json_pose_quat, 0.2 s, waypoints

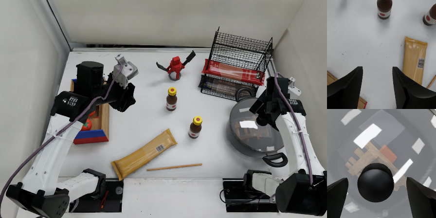R 253 -370 159, 41 -40 -82, -70 -71 -1, 77. L 264 161 293, 56 -59 -58, -73 -69 0, 40. Camera -155 46 951, 49 -1 -87, 0 -100 1
{"right": {"position": [0.253, -0.370, 0.159], "rotation": [0.112, 0.882, -0.362, 0.281], "gripper": 0.077}, "left": {"position": [0.264, 0.161, 0.293], "rotation": [0.183, 0.816, -0.351, 0.422], "gripper": 0.040}}

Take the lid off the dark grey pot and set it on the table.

{"right": {"position": [0.254, -0.368, 0.155], "rotation": [0.112, 0.885, -0.358, 0.277], "gripper": 0.078}, "left": {"position": [0.264, 0.162, 0.293], "rotation": [0.183, 0.816, -0.350, 0.422]}}
